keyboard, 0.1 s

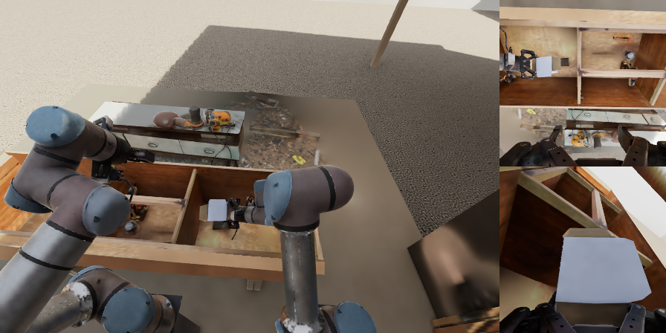R -97 979 545, -73 57 37, 0 -55 84, 77. L -338 516 470, 3 85 52, -100 1 5, 78. Camera 1329, 3 75 66, 100 -3 0

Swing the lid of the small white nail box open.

R> a3 r12 s5 i3 q3 x1 L> x1
